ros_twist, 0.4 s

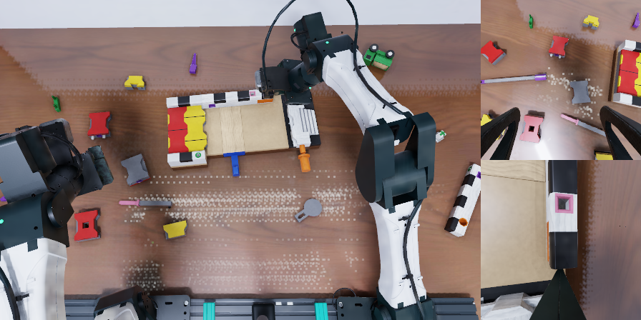R 512 -46 58, 19 43 -88, 96 9 25, 0. L 267 346 211, 59 22 -78, 33 -94 -2, 81. Camera 54 30 794, 35 2 -93, 0 -100 -2

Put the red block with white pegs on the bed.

right_twist: {linear: {x: -0.002, y: -0.005, z: 0.084}, angular: {x: 0.00, y: 0.00, z: 0.00}}
right_gripper: {position: 0.000}
left_twist: {linear: {x: 0.099, y: 0.039, z: -0.006}, angular: {x: -0.08, y: 0.40, z: -0.10}}
left_gripper: {position: 0.084}
